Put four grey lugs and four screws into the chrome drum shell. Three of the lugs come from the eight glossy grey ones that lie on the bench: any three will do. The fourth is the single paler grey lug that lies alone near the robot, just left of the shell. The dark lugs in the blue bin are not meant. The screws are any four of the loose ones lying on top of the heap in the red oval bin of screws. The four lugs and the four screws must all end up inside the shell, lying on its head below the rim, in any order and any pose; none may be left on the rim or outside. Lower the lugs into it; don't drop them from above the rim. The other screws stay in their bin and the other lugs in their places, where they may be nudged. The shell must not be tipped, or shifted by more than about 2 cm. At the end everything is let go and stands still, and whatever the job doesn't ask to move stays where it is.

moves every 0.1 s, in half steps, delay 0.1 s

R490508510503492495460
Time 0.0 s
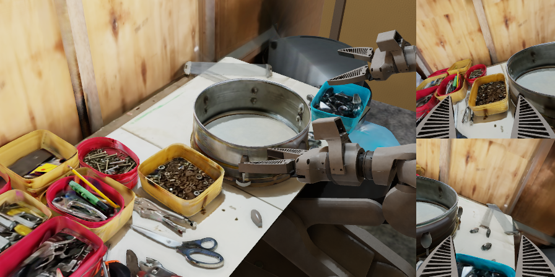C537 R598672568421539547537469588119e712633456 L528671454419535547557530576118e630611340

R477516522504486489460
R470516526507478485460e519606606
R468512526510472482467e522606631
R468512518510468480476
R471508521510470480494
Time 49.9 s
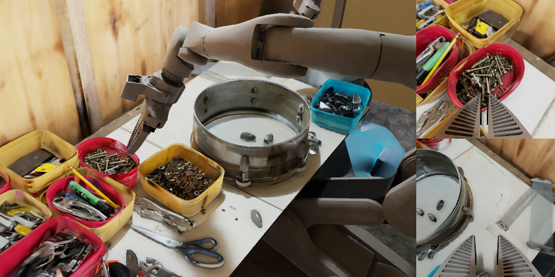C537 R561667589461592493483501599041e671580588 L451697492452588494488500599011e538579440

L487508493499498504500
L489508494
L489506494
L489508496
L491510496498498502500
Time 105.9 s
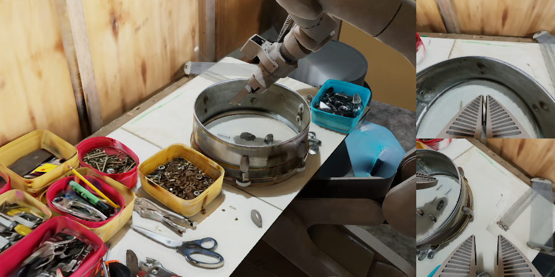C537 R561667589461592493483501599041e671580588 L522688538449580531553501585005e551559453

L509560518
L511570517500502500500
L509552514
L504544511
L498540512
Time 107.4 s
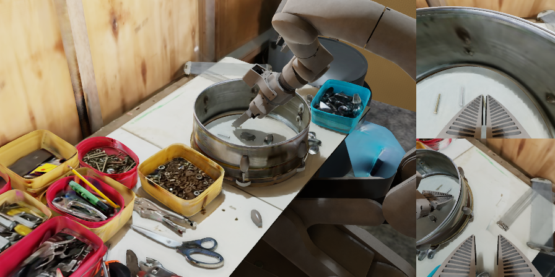C537 R561667589461592493483501599041e671580588 L524712543449580531554501584004e553576466

L497504504
hold
hold
L497498504
hold
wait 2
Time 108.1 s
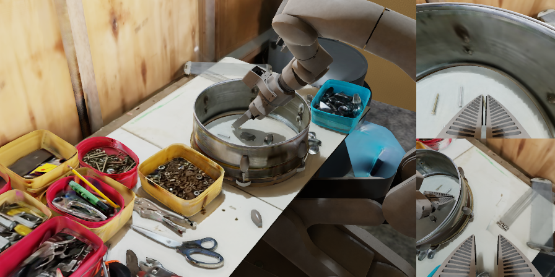C537 R561667589461592493483501599041e671580588 L523713544449580531554501584004e553577466

hold
L500500500502500500514
L500500500500500500512
L502502498500500500508
hold
hold
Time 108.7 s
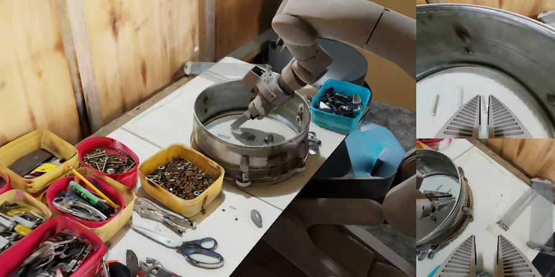C537 R561667589461592493483501599041e671580588 L523713544449580532553501584015e553576466

hold
L506470493500502498500
L510440484498504498500
L509412465496508497500
L511402449493510496500
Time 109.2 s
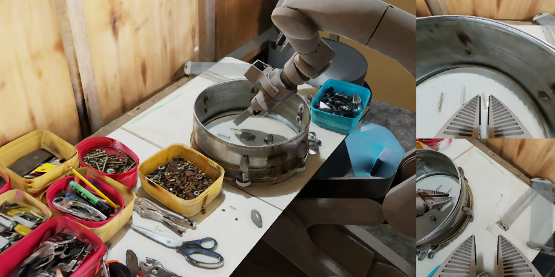C537 R561667589461592493483501599041e671580588 L526706541451581533556500583015e552570462

L508404434491514496527
L505410426493516494527
L506422413491518492515e495418385
L506426411491520494500
L504442419491518494500
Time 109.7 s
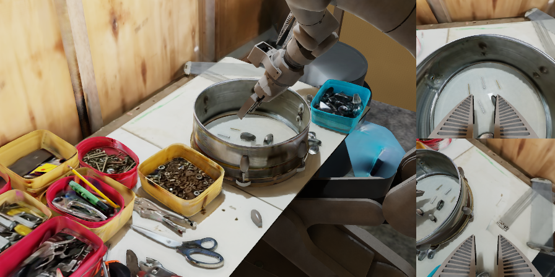C537 R561667589461592493483501599041e671580588 L529686523460586532567504574040e551549440

L504452431493516494500
L503460435495516495500
L501474464496510497500
L502476462496510497500
L505478444495514495500e508492430
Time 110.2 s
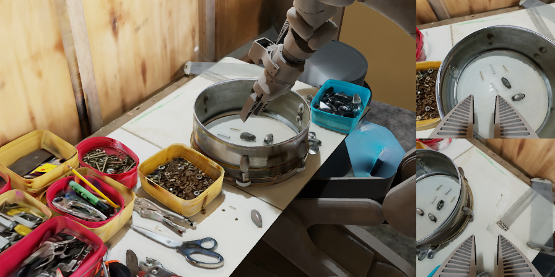C537 R561667589461592493483501599041e671580588 L530678506469590531577505564040e554539419

L506476432493516494500e512494415
L504482460496508497500
L503486458496508497500
L504490440493514494500
L506488430491516492500
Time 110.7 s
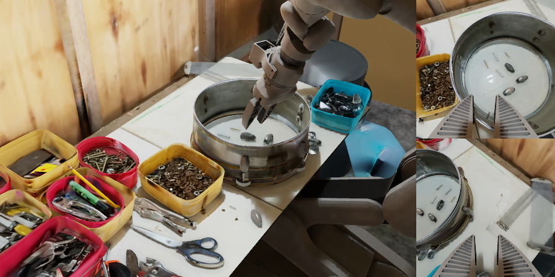C537 R561667589461592493483501599041e671580588 L531675493475593529583505556040e556538407

L500488459496508497500
L498494459496508497500e503518447
L502502439495514495500e502530433
L507504426493514493500
L504498460496508497500
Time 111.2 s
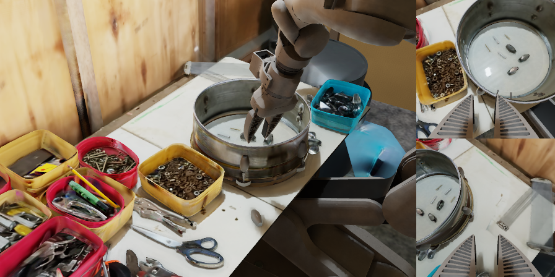C537 R561667589461592493483501599041e671580588 L533675476484595525590504544040e558542392

L499504463496508497500e499534455
L502518443495512495500e496554440
L508528430493512493500
L507514458497506495500
L503520468499506496500
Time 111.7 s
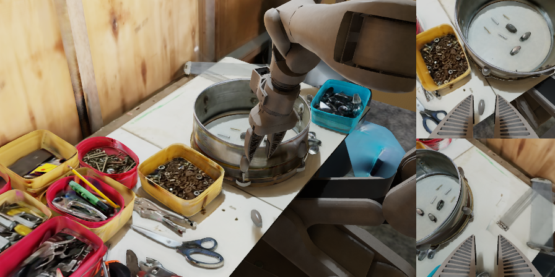C537 R561667589461592493483501599041e671580588 L533678464488597522593503536040e559551380

L501538455495510497500
L507548446493512494500
L506528469497506495500e501536476
L509538477499504496500e495536485
L503556474497506495500
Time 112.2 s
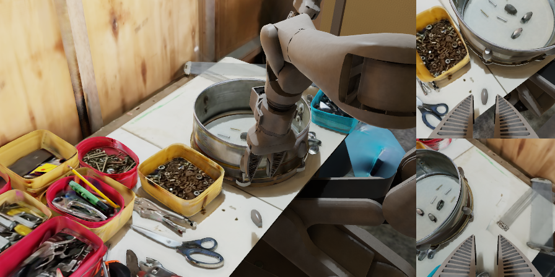C537 R561667589461592493483501599041e671580588 L532687455491598520596503529040e558559375

L510562473495508493500
L506542483497504495500
L506538491
L502538498
L504536499
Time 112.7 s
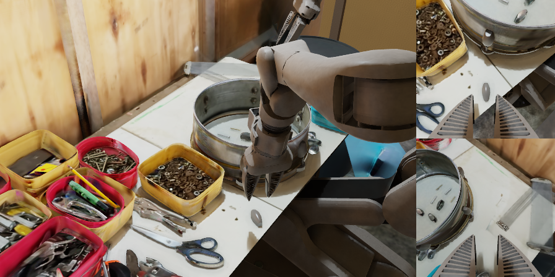C537 R561667589461592493483501599041e671580588 L533698451495598518597500526040e556563375

L501530496
L499524496
L499520496
L498516498500502500500e494516499
L498514498e496516497
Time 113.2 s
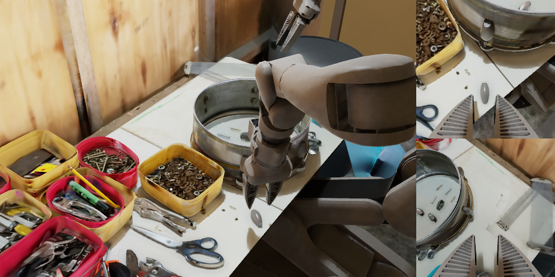C537 R561667589461592493483501599041e671580588 L533704451495598518597500525040e554566376

L505516497
L503514496
L498512500
L496508499
hold
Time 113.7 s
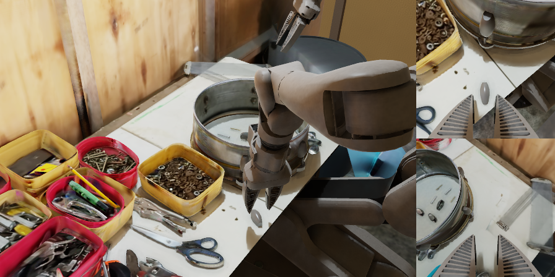C537 R561667589461592493483501599041e671580588 L533707450496598518597500525040e553568377

hold
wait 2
L501514504498494500495
L503526507498488502495
L506530501498488502495
L506524499
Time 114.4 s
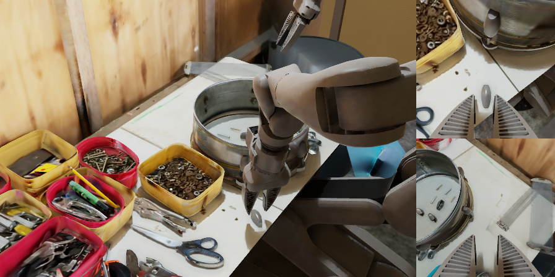C537 R561667589461592493483501599041e671580588 L533710451494598517595501530035e551568379

L504520501
L502516500
L500514500
L496512501
L496512501
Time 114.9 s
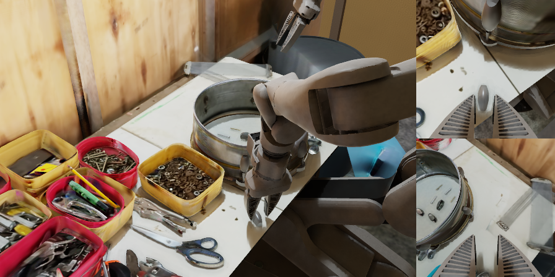C537 R561667589461592493483501599041e671580588 L534714452494598517595500532034e549570381

L496512501
L496510499
L496506499500500500495e498510498
L498502500500500500495
L503502495498500500491
